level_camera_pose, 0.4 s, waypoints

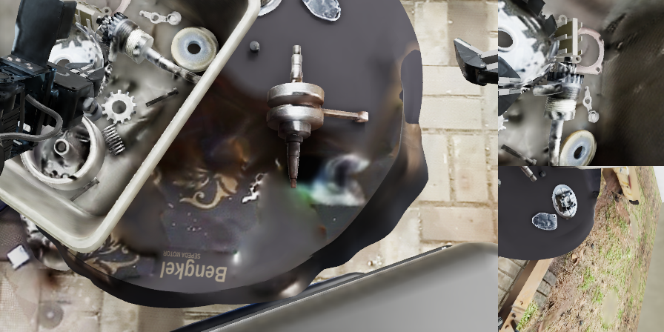R 267 617 302, -45 57 68, 83 -1 55, 107. L -210 752 281, 25 82 52, 90 0 -43, 6. Camera 797, 0 98 21, 100 0 0
R567654325455557568583499555107 L448688320525582552590500457006

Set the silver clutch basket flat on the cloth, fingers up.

L447686321525582552590500457000
